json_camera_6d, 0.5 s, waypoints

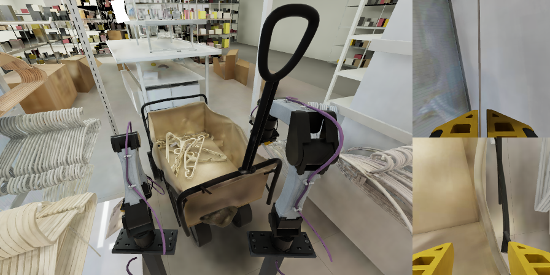R 249 30 821, 4 59 81, 96 -25 13, 39. L -419 370 918, -73 57 37, 68 56 48, 2. Camera 975, -1 -84 -55
{"right": {"position": [0.249, 0.030, 0.821], "rotation": [-0.278, -0.769, 0.576, 0.960, -0.250, 0.130], "gripper": 0.039}, "left": {"position": [-0.419, 0.370, 0.918], "rotation": [-0.067, -0.598, 0.799, 0.676, 0.562, 0.477], "gripper": 0.002}}

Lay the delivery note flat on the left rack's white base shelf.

{"right": {"position": [0.249, 0.030, 0.821], "rotation": [-0.278, -0.769, 0.576, 0.960, -0.250, 0.130], "gripper": 0.040}, "left": {"position": [-0.492, 0.425, 0.971], "rotation": [-0.042, -0.652, 0.757, 0.511, 0.637, 0.577], "gripper": 0.000}}
